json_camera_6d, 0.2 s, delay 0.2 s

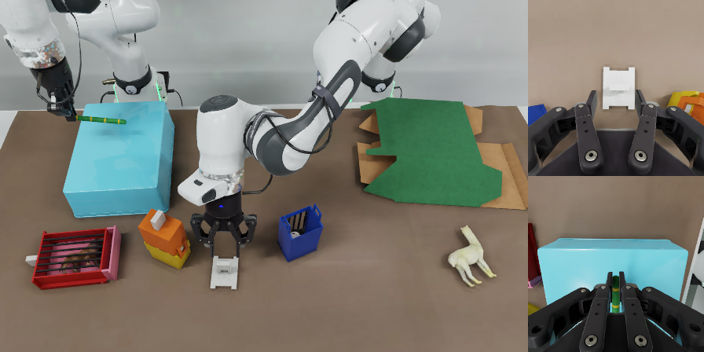R -466 -147 945, -7 60 80, -9 -80 59, 11. L -86 169 871, -2 88 48, -100 -2 0, 54. Camera 889, 2 -59 -81
{"right": {"position": [-0.466, -0.147, 0.945], "rotation": [-0.993, 0.032, -0.115, -0.094, -0.803, 0.588], "gripper": 0.011}, "left": {"position": [-0.086, 0.169, 0.871], "rotation": [-0.006, 0.482, -0.876, -1.000, -0.016, -0.002], "gripper": 0.054}}

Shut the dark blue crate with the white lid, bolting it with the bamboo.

{"right": {"position": [-0.466, -0.147, 0.945], "rotation": [-0.993, 0.033, -0.115, -0.094, -0.802, 0.589], "gripper": 0.000}, "left": {"position": [-0.091, 0.189, 0.884], "rotation": [-0.007, 0.480, -0.877, -1.000, -0.025, -0.005], "gripper": 0.054}}
